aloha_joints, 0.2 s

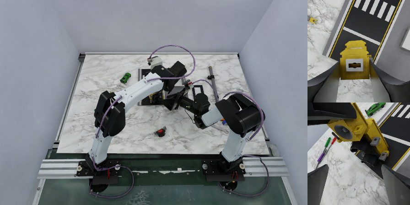R joints 26 108 29 77 -29 32, 334 -30 99, 58 81 -4, 67 -50 -55, 85. L joints -49 120 112 -64 -46 -67, 384 29 153, 67 34 -66, 44 -90 0, 44. Camera -108 40 840, 49 -1 -87, -1 -100 0
[-0.849, 2.098, 1.956, -1.110, -0.798, -1.161, 0.51, 0.455, 1.891, 0.501, 1.352, -0.501, 0.558, 0.99]

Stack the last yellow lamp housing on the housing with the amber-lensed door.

[-0.841, 2.102, 1.946, -1.088, -0.848, -1.177, 0.00, 0.455, 1.891, 0.501, 1.351, -0.501, 0.558, 1.00]
